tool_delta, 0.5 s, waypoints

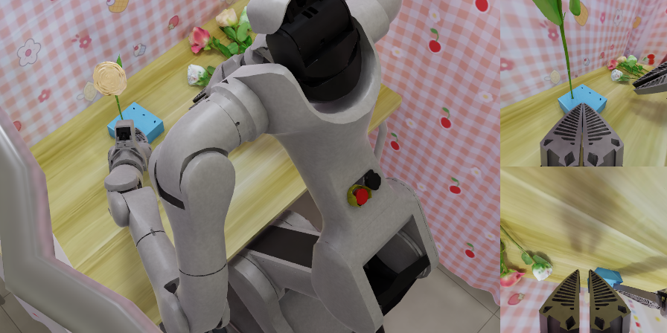R -138 1282 1034, -58 80 18, -31 -1 -95, 21. L -290 1299 957, -9 53 85, 99 0 11, 0. Base. Camera 1356, 0 84 55, 100 0 0

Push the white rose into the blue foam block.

R540397474499567490501 B500500500
